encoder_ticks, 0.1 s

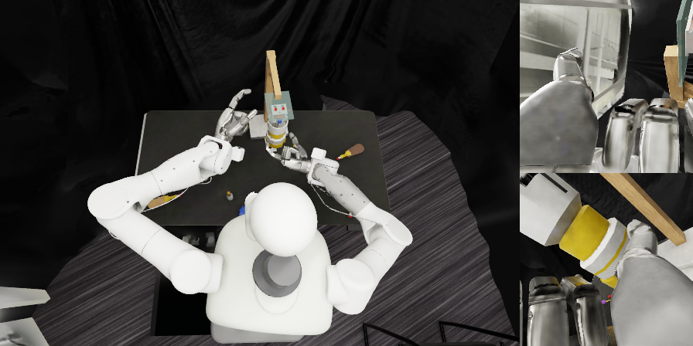R joints 50 -45 23 94 112 -26 -24, 522 -3 281, 86 45 25, 48 -88 -6, 90, tips -55 -50 201, -53 -155 200, -17 -80 100, 3 -81 93, 21 -87 83. L joints 94 -63 -11 115 17 -31 28, 515 101 500, 35 -85 39, 92 24 -31, 91, tips -49 53 200, -50 161 198, -13 80 100, 8 81 93, 26 87 83. Camera 1 43 1275, 35 2 -94, 9 -100 1
2616,1541,2310,3113,3323,1758,1772,90,-55,-50,201,-53,-155,200,-17,-80,100,3,-81,93,21,-87,83,3118,1334,1918,3361,2244,1693,2363,91,-49,53,200,-50,161,198,-13,80,100,8,81,93,26,87,83

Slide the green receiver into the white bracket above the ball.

2579,1453,2315,3212,3334,1785,1777,93,-55,-51,201,-53,-155,200,-17,-80,100,3,-81,93,21,-87,83,3118,1334,1918,3361,2244,1693,2363,94,-49,54,200,-50,161,198,-13,80,100,8,81,93,26,87,83
